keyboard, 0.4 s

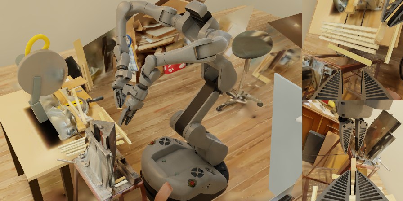R -183 1075 1516, -2 42 -91, -81 -54 -23, 9. L -151 1096 1384, -44 89 -13, 59 39 71, 43. Base. Camera 1320, 0 56 83, 100 0 0

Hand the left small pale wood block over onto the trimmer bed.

R> x5 L> a12 r34 w88 k16 e24
